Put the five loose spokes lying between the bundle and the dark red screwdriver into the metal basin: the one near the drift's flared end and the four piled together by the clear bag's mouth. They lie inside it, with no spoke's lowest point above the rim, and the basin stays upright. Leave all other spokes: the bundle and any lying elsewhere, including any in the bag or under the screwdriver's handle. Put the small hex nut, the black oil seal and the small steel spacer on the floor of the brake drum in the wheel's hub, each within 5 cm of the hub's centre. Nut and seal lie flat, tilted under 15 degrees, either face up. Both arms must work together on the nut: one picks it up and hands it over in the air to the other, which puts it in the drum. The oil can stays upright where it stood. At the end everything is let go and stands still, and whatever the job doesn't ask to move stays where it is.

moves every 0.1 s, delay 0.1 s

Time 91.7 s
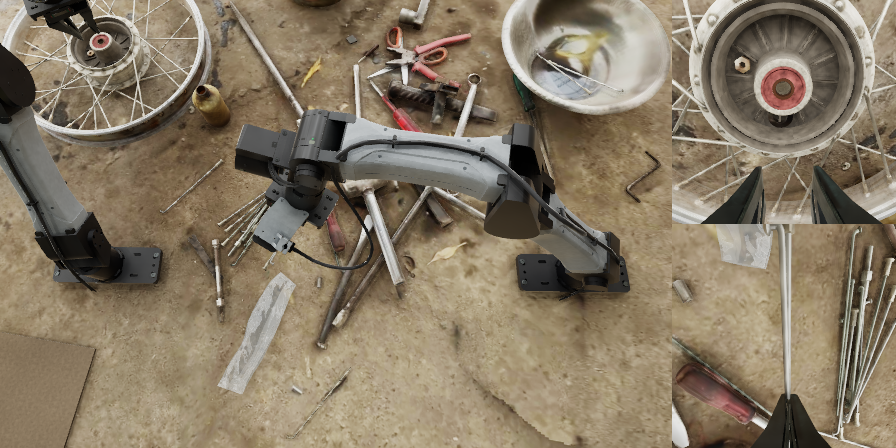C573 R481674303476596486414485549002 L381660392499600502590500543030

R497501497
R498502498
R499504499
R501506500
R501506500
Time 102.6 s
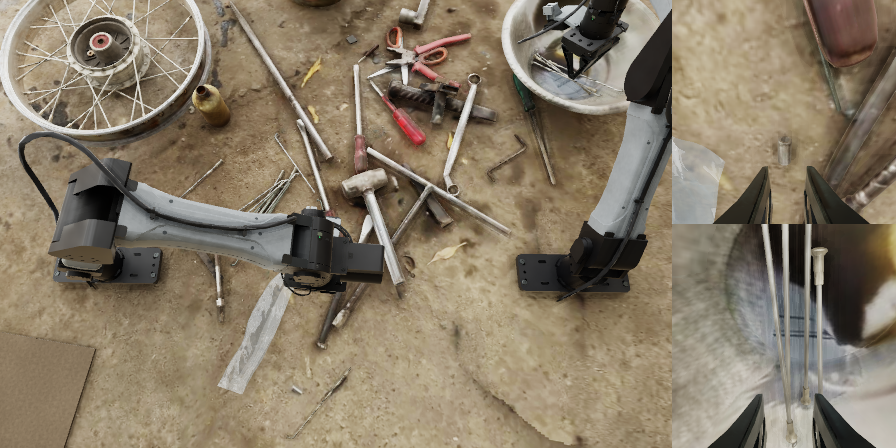C573 R621682388514597482582499557029 L490691279499600501599501489022

R496467492505500500500 L496514498500504501500
R496458491509500500500 L495514499500503502500
R496460493509500500500 L495512499500503502500
R496461494510500500500 L496511499
R496468495509500500500 L495511499
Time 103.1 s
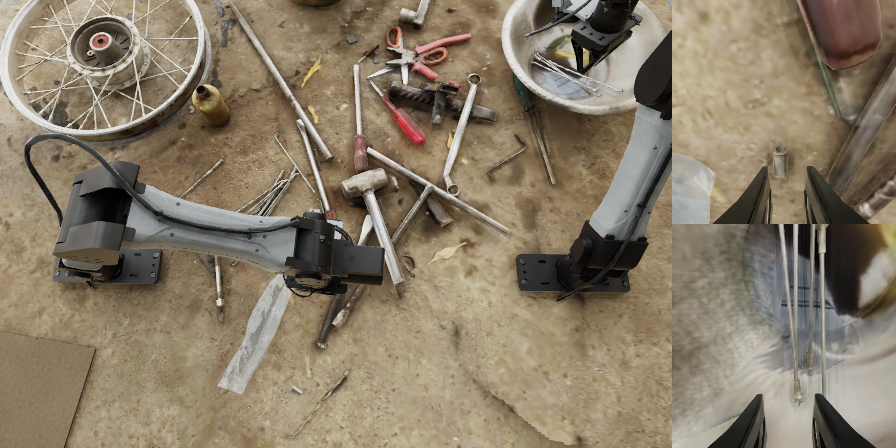C573 R620672385514598486582496557029 L490694279499600501599501487022

R496473493507500500500 L494511499
R496475496507500500500 L494511499
R497476497507500500500 L494510499
R497478497506500500500 L495510499
R497479496506500500500 L494510499
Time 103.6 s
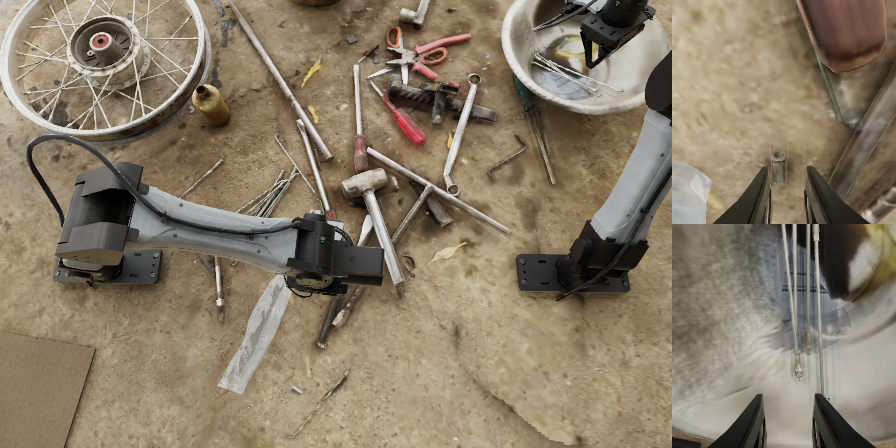C573 R620667383514598489582494556029 L490695279499600501599501487022

R497479496506500500500 L494510499
R497478496506500500500 L494510499
R497478496507500500500 L494510499
R497482497506500500500 L494509499
R497484498505500500500 L493508499
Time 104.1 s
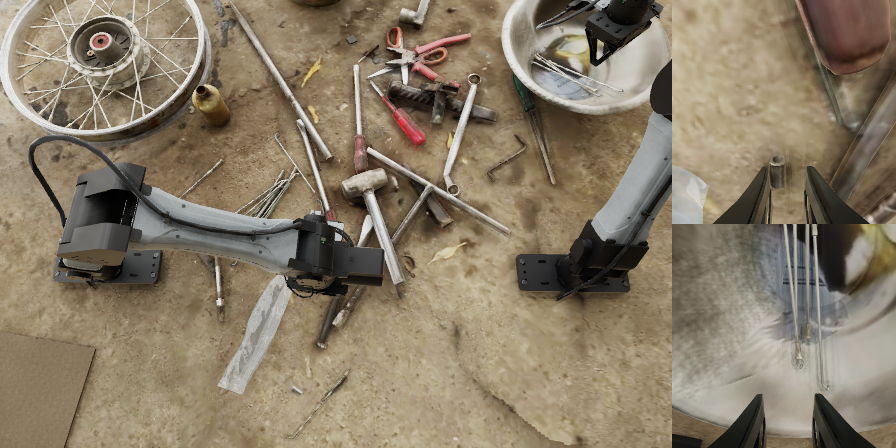C573 R620664381514599491582493556029 L490696279500600501599501487022

R497487500505500500500 L493508499
R498488501504500500500 L493507499
R498488501505500500500 L494507499
R498488501505500500500 L495505499
R498489501505500500500 L497503499
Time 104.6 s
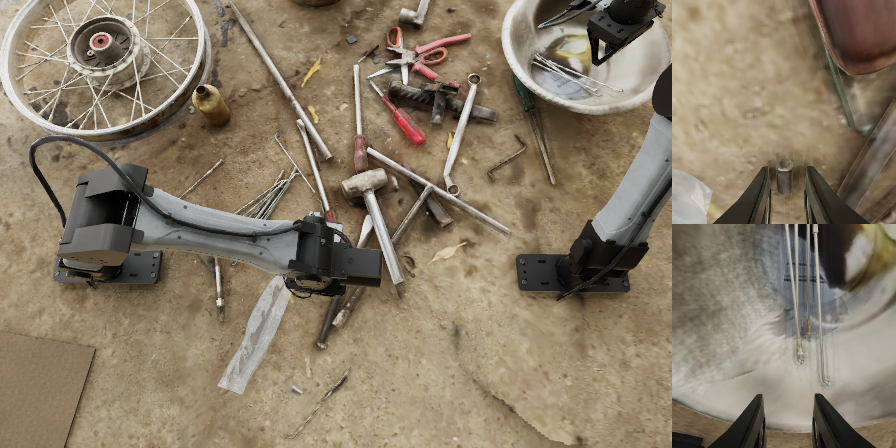C573 R620663381514599492582493556029 L489697279498600501599502486022

R498492501504500500500 L498502500
R498498502
R498502503
R498504503
R498503502
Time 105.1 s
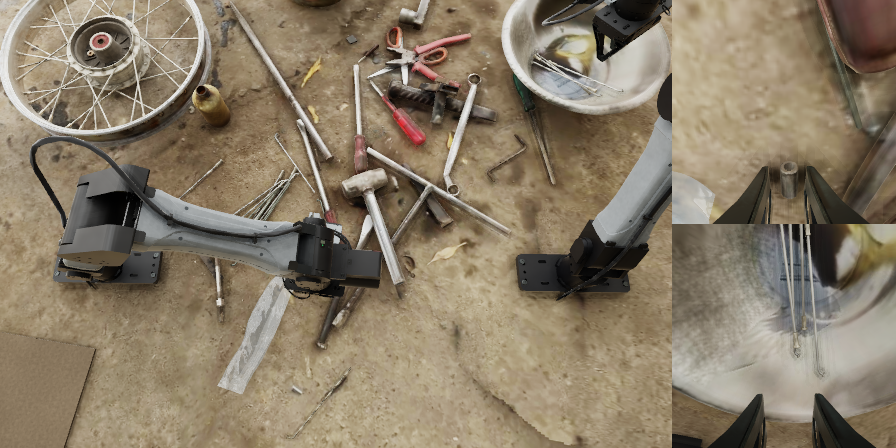C573 R620660381515599496582490556029 L489698279498600501599502485022

R498503501
R499503500
R499503500
R500502500
R500502500
R500502500
R500502500
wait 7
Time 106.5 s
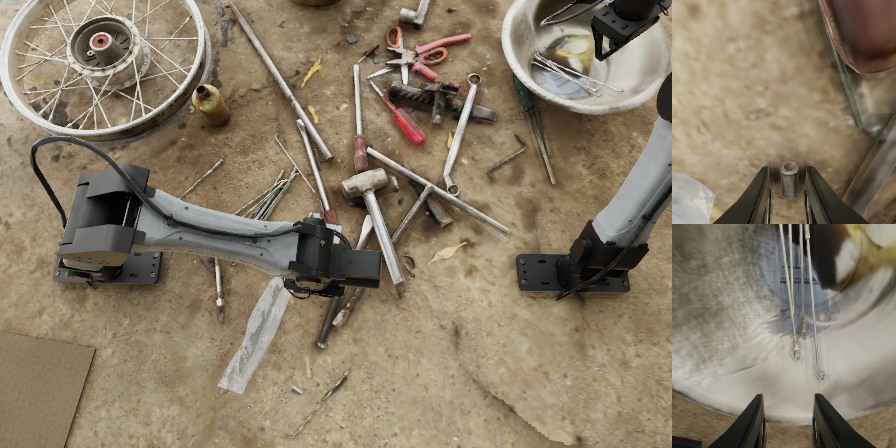C573 R620660381515599496582490556029 L489698279498600501599503485022

hold
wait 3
L501501500
L501502501
L501502501
hold
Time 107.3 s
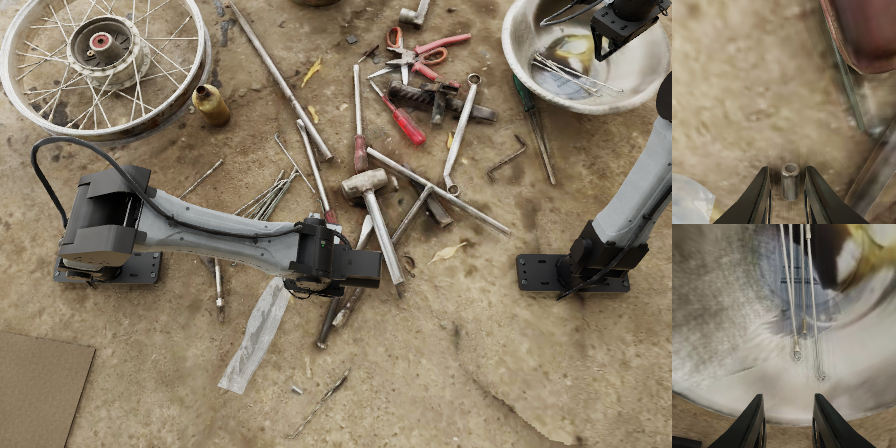C573 R620660381515599496582490556029 L489698279497600501599503485022

hold
hold
L502501499
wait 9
L501500500499500499485
L501501500499500499485
L498500500500500501493
L496500500
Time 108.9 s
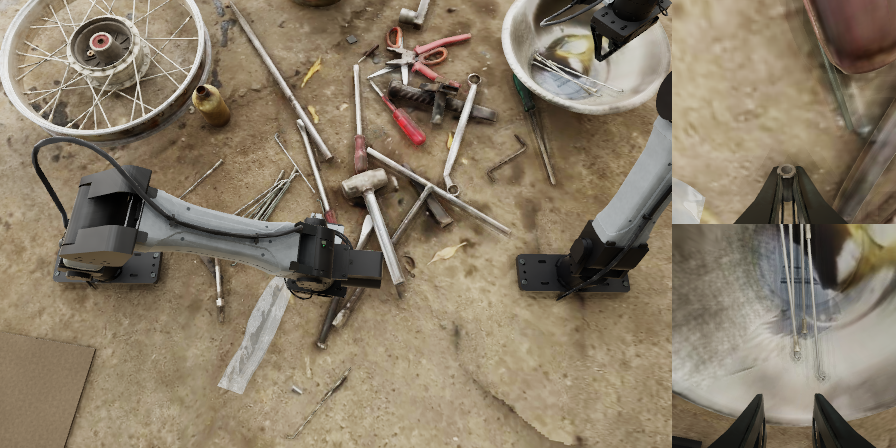C573 R620660381515599496582490556029 L490698279499600501599501485009

L496500500
L496500500
L496500500
L496500500
R491500498 L496492501
R482500496502500499500 L497483501
R469500493504500499500 L497475501
R461498491507501499500 L501468500
R471490496510502499500 L503472500
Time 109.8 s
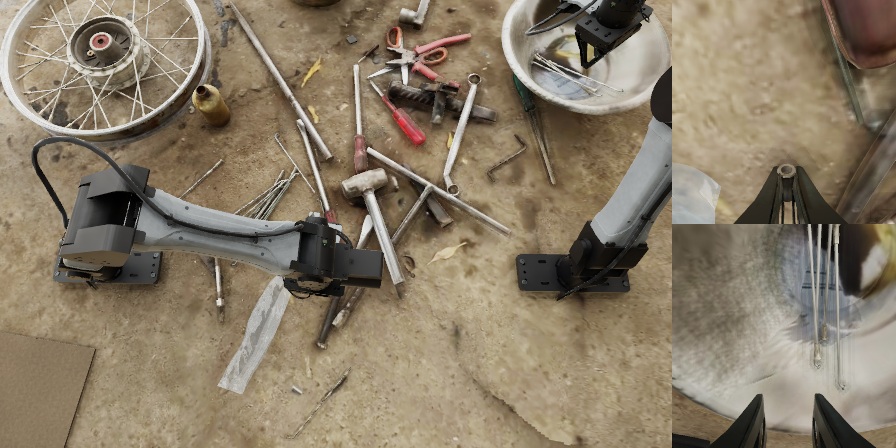C573 R613664379515599493581492558029 L488696279495600501599505485009

R472486498512503499500 L500468503500500497500
R470488498512504500500 L497463506500500496500
R474492496510504500500 L498462506499501495500
R470492496510503500500 L493455514499501493500
R470492497511503500500 L488451521499501493500
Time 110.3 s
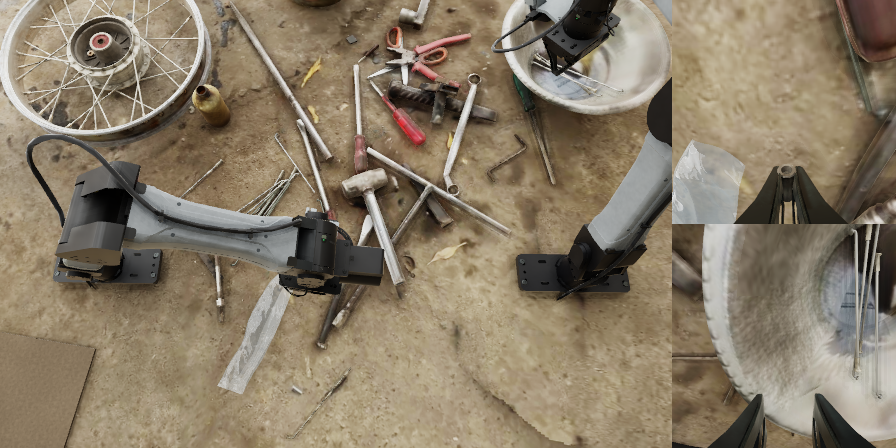C573 R599663375516599500580487558029 L486692279492600501598508484009

R471491497511503500500 L484453524500501493500
R470491497511503501500 L477459527500502495500
R470491498511504501500 L473466528500503496500
R471492498511504501500 L471469529500504496500
R470492497511504501500 L471470531500504496500
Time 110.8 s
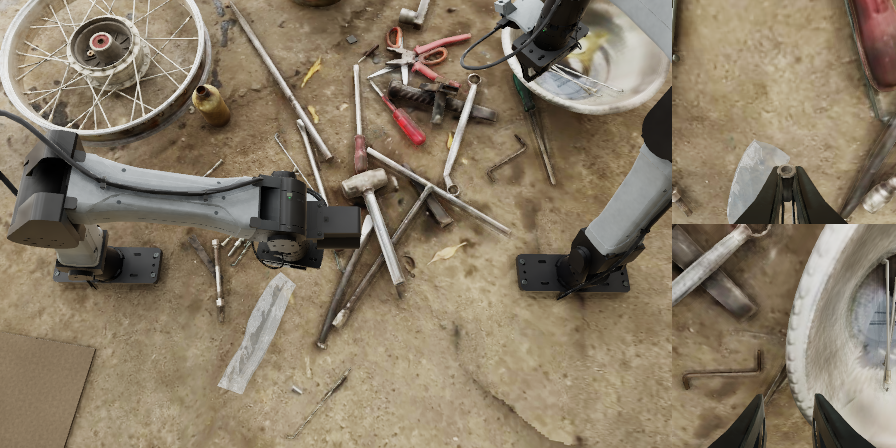C573 R585663372515599506580484558029 L478681289494600500598506484009

R470492497511504502500 L472470531501504495500
R470492497511504502500 L472472530501505495500
R470492497511504503500 L471474530501505495500
R469492497511504503500 L470475531501505495500
R470491498511504503500 L471476531501505495500
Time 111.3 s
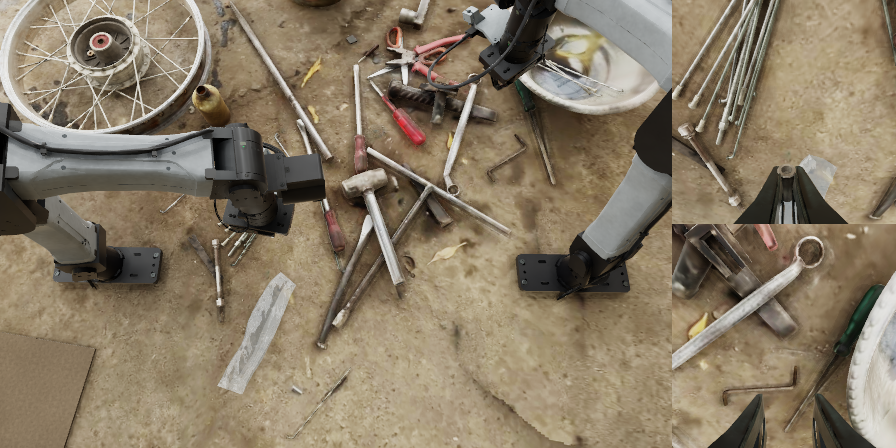C573 R571664369514598512580482557029 L465674301494600499598506482009

R469491498511504504500 L470477531501505495500
R469492498511504504500 L469478530501506495500
R470492499511504504500 L469479529502506496500
R469493499510504505500 L469480529502506496500
R468494499510504505500 L469481530502507496500
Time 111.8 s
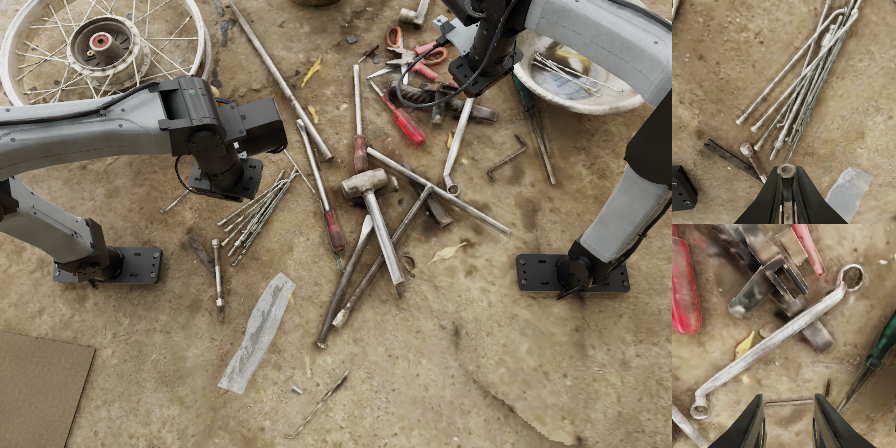C573 R558664365511598518581480555029 L453670314495600498598505480009

R468495500509504505500 L469482530502506496500
R467496501509504505500 L468483530503507496500
R465497503509504505500 L468483529503507496500
R465498504509504506500 L469484529503507496500
R463498504509503506500 L469484530503507496500
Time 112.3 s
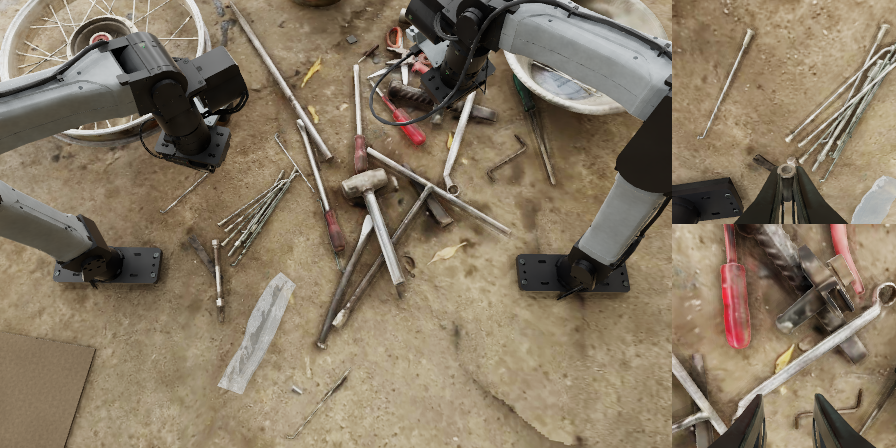C573 R545664360507597524582481554029 L440666326495600497597504477009

R463497504509503507500 L469484530503508496500
R462497505509503507500 L470484530504508496500
R462497504509504507500 L471483531505508495500
R462497504508504507500 L472481532506508495500
R462497504508504507500 L473480533506508495500
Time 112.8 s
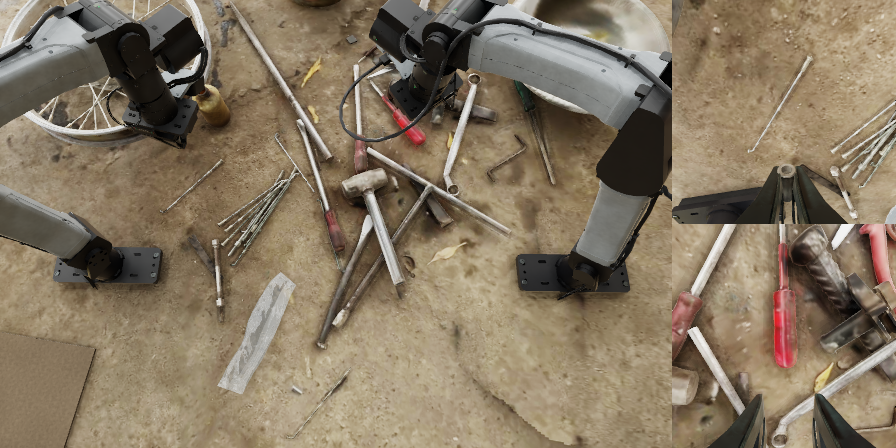C573 R530665356502596528583483553029 L425665339495600495596503474009

R462498504508503508500 L473481534506508496500
R462498504508503508500 L472484534506508497500
R462498504508503508500 L472488534505507498500
R460498504508503509500 L472490534504507498500
R460498503507503509500 L471489536505507498500
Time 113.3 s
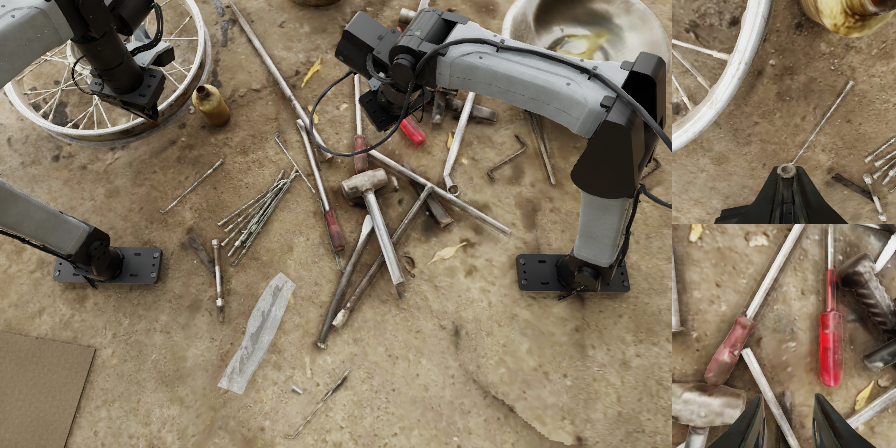C573 R518667354497595532584485553029 L413662350498600496596501471009

R461498503507503509500 L472488535505507498500
R460498504507503509500 L471488535505507499500
R460499503506503509500 L471489535505507499500
R460499503506503509500 L471490535505507499500
R460500503506503509500 L469491534505507499500
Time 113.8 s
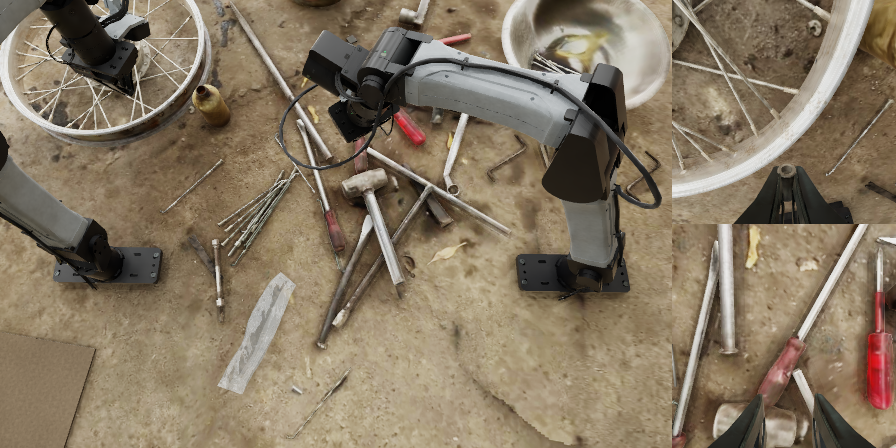C573 R503669350489593534585490552029 L399662364499600496594500467009

R460501502505503510500 L469491535505507499500
R460500502505503510500 L470491534505506500500
R460502502505502510500 L470492534505506500500
R459502502505502510500 L469494534505506500500
R460503502504502510500 L469494533505505500500
